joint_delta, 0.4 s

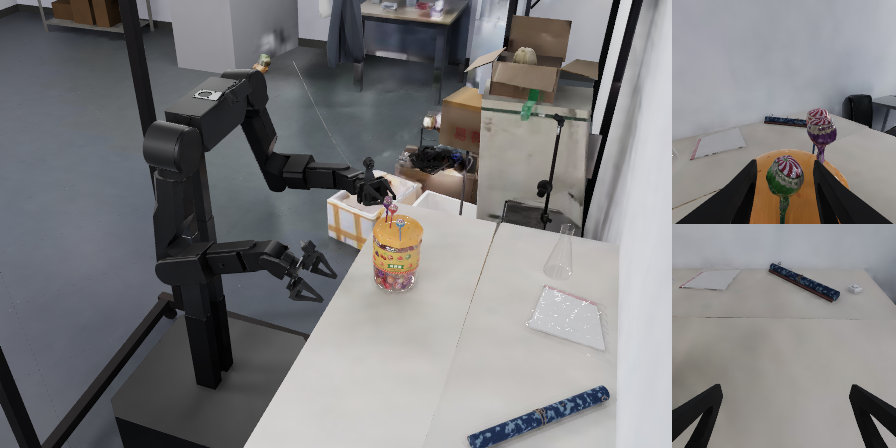R joints 3 5 -2 -112 -5 -1 42, 440 -230 213, 92 0 -38, 0 -100 0, 99. L joints 9 -17 -4 93 24 -30 -5, 491 161 270, 82 -56 12, -57 -82 0, 43. Camera 922 -1459 1318, -29 77 -56, 94 35 0

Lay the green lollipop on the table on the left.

R500500500500500500500501 L504502498495499501500495
